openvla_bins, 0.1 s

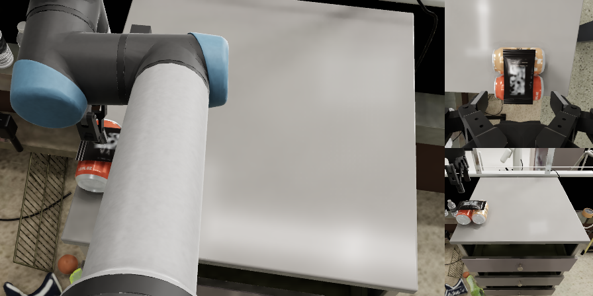R -175 -52 871, 0 48 88, -11 87 -48, 82. Camera 909, 0 -49 -87

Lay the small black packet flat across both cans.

done
